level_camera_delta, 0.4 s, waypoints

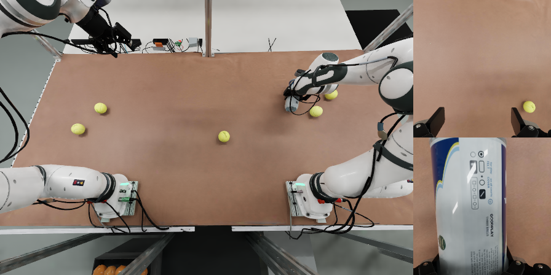R 542 893 590, 0 100 1, 95 0 -30, 76. L -337 489 553, 33 94 7, 94 -33 -1, 89. Camera 936, -1 94 35, 100 1 0

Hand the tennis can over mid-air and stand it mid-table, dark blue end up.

R469433474505473498460 L549514470501499485500
